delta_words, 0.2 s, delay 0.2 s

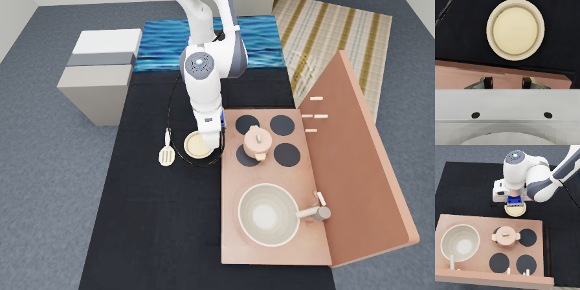R -45 618 385, 3 100 1, -12 -1 99, 40. Camera 770, -3 89 46, 100 4 0

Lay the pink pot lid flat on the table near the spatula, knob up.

R right 61 up 34 near 12 tipnear 1 ccw 36 tipleft 1 open 1
